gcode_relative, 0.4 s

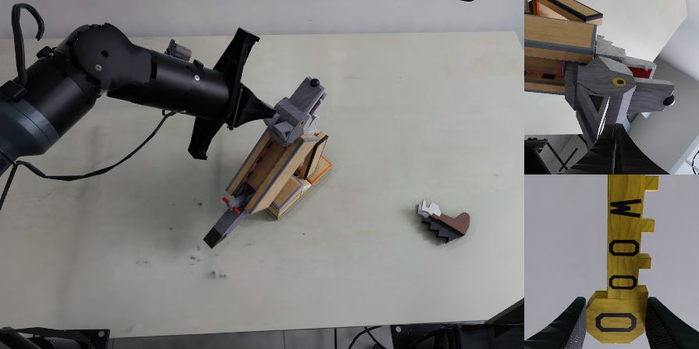R 574 -356 408, 98 20 4, -5 7 100, 39. L 303 -16 302, 22 -75 -63, 58 -42 70, 0. Camera 4 0 717, 44 -3 -90, -2 -100 2

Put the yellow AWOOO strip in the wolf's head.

T1 G91 G1 X-20.3 Y36.6 Z14.0 A-12.3 B-3.6 C10.1 S0.0
T2 G91 G1 X-0.1 Y0.7 Z-0.1
